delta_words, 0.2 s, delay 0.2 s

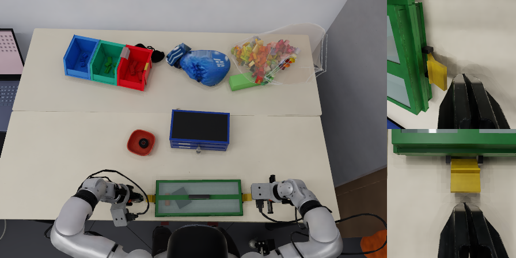R 230 994 154, -47 88 -1, -2 0 100, 0. L -159 995 147, 48 88 0, -88 48 -1, 0. Camera 1018, 2 93 37, 100 -2 0

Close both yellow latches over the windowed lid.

R left 8 down 2 tipaway 0 L right 8 down 2 away 3 tipaway 1
